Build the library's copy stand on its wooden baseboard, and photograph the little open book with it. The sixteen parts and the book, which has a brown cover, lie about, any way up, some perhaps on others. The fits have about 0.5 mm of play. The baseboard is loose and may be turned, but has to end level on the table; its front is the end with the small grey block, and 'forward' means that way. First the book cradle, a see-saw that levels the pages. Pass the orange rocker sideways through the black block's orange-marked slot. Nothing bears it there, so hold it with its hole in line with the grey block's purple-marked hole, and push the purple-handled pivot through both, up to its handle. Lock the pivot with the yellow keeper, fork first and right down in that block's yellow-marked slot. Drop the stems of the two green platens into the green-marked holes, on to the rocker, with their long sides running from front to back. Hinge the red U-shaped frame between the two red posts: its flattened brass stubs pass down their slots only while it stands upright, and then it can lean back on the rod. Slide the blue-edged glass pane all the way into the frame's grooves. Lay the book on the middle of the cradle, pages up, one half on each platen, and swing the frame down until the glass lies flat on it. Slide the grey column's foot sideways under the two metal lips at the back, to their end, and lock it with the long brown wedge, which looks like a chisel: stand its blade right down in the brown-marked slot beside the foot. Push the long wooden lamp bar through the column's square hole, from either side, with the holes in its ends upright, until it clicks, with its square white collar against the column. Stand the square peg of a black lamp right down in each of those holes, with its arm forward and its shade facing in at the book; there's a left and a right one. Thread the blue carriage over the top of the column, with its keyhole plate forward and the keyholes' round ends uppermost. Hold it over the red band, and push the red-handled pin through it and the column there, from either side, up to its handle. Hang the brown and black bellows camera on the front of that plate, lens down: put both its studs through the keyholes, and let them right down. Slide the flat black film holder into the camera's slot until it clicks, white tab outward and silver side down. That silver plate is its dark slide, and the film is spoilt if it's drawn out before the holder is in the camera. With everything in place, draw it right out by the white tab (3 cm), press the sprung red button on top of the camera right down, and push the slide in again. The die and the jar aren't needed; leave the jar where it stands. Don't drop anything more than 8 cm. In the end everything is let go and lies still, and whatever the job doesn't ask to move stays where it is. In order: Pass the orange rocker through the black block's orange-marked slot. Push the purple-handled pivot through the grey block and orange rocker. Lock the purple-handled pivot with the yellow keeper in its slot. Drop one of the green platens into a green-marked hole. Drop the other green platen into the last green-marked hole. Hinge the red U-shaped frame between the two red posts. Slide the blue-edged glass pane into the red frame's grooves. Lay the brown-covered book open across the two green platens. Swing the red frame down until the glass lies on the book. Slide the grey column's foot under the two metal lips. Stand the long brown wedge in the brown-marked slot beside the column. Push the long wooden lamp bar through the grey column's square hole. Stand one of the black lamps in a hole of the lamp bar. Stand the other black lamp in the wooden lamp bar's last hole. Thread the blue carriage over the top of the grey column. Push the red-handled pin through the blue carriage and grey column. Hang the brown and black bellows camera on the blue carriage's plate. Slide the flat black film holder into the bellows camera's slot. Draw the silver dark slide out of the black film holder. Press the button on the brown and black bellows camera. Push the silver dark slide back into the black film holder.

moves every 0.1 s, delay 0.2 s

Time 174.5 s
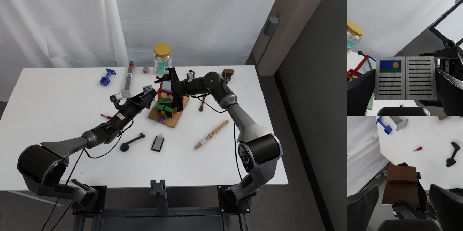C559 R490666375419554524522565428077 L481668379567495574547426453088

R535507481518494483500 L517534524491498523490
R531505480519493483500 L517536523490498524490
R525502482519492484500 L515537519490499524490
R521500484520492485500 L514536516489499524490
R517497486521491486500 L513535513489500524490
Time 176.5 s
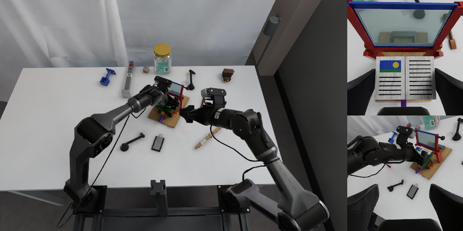C559 R518657349444563554583548529077 L497709396525585546590497457088

R519497494519492485500 L496505499
R517497495517494486500 L496504500
R514498496515495488500 L496504500
R510499499510497492500 L496505500
R509499501509498494500 L496504500
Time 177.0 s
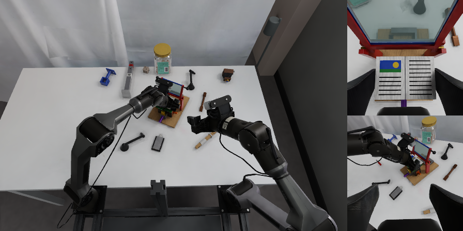C559 R524655345449559562585522548077 L497711396524586545590498457088

R509499500509498494500 L496504499
R510498499510498493500 L497503499
R510498500510497492500 L498502499
R509499500509497493500
R507500501507498495500
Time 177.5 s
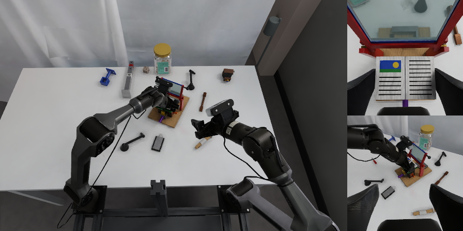C559 R527654343451557566584510554077 L496711396523586545590499456088

R505500502505500497500
R503500503503501498500
R503500504503502499500
R503500504
R502500504
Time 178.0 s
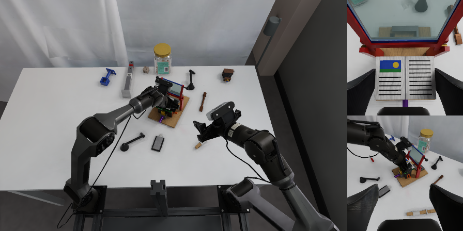C559 R528653343452556567582502557077 L496712395522586545590499457088

R501500502
hold
hold
hold
hold
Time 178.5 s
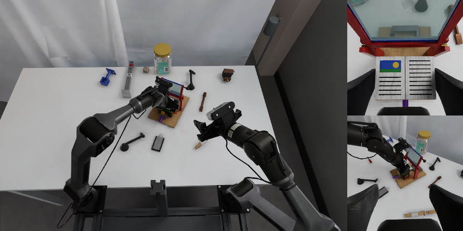C559 R529653344453555569583501556077 L496712395522587545590499457088

hold
L498502501499499499490
L497505501
L498506501
L499506502
L502505502
L504505502
